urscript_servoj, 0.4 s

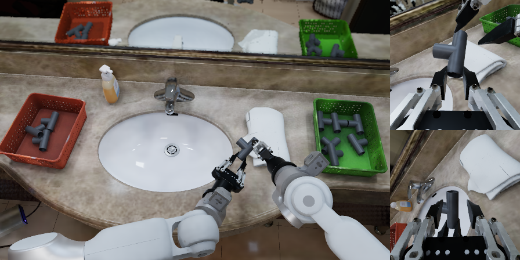R joints -34 40 -12 115 115 0 50, 570 -156 175, 77 24 -59, -30 -68 -67, 45. L joints 25 -66 47 -100 -40 23 -47, 552 -109 143, 88 -38 -28, -45 -86 -24, 25. Camera 63 -14 1001, 55 5 -83, 8 -100 0
servoj([-0.5956, 0.6999, -0.2054, 2.0028, 2.0031, 0.0055, 0.8757]) # right
rq_move(143) # right
servoj([0.4330, -1.1591, 0.8140, -1.7525, -0.6898, 0.3988, -0.8275]) # left
rq_move(194) # left

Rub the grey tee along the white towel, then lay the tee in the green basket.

servoj([-0.5739, 0.7786, -0.2185, 1.9004, 1.9687, -0.0204, 0.8436]) # right
rq_move(254) # right
servoj([0.4330, -1.1597, 0.8153, -1.7479, -0.6875, 0.3988, -0.8293]) # left
rq_move(255) # left
